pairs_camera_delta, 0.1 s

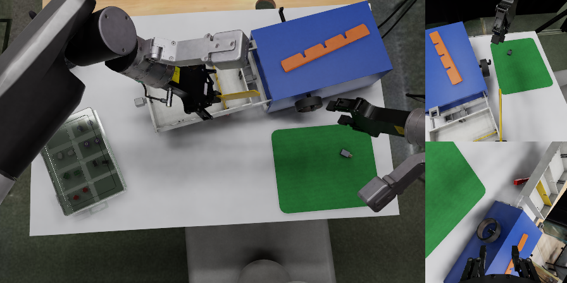R 237 -51 681, -55 -20 81, -65 -50 -57, 39. L 3 -80 664, 58 20 79, -7 98 -19, 2. Camera 816, 0 -17 -98

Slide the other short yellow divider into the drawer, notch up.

R: position x=+0 y=+0 z=+0 rotation rx=-0.1 ry=+0.1 rz=+0.0 grip=+2 | L: position x=-17 y=-12 z=+2 rotation rx=+8.2 ry=-4.1 rz=+13.4 grip=-2
